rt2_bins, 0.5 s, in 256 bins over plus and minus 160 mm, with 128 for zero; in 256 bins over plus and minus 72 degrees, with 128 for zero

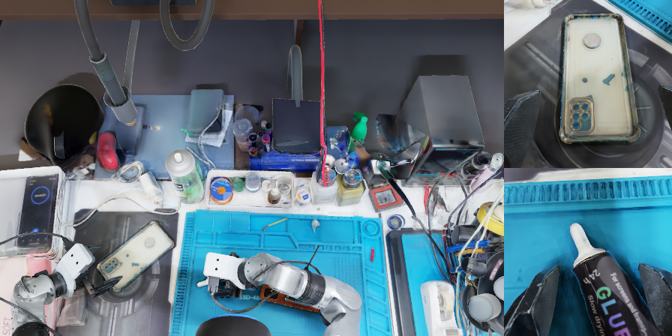R 227 75 14, 4 68 -73, 100 -9 -3, 59. L 244 309 70, 53 -59 -61, -75 -66 0, 82. Camera -8 -34 1043, 45 3 -89, 2 -100 -2

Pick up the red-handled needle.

0 128 128 127 128 128 128 70 128 128 128 128 128 128 0
